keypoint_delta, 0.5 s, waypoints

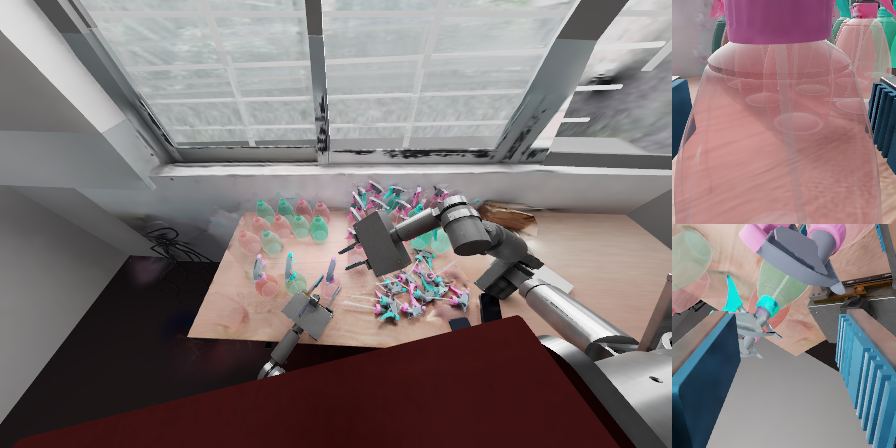R 30 489 260, -64 76 5, 39 38 -84, 40. L -26 660 252, 56 1 83, 83 0 -56, 68. Base. Head -11 51. Camera 754, 0 78 62, 100 0 0

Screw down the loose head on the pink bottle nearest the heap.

R435509518534538481585537510 L500500500494500504506500496 B500500500
